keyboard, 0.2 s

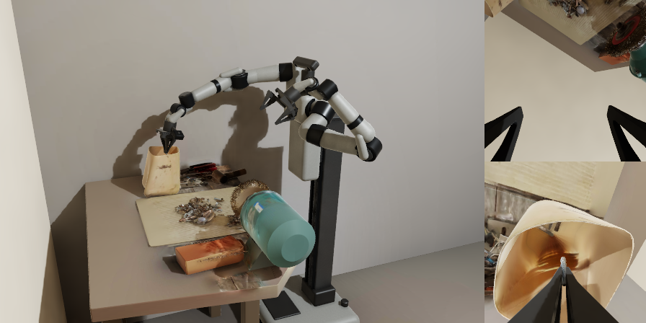R -341 610 1811, -18 97 -17, -80 -24 -55, 4. L 104 387 1574, -75 61 -26, 59 44 -68, 89. Camera 806, 0 34 94, 100 0 0

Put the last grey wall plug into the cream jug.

R> a4 f24 s3 x4
